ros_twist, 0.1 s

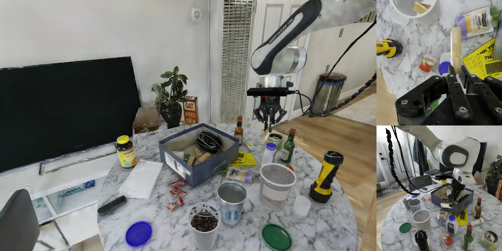R 521 -169 214, -18 20 -96, 98 12 -16, 14. Camera 229 528 591, 68 -58 -45, -66 -75 -5

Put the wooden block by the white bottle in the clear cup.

twist: {linear: {x: -0.092, y: 0.106, z: 0.001}, angular: {x: -0.29, y: -0.16, z: -0.06}}
gripper: {position: 0.000}
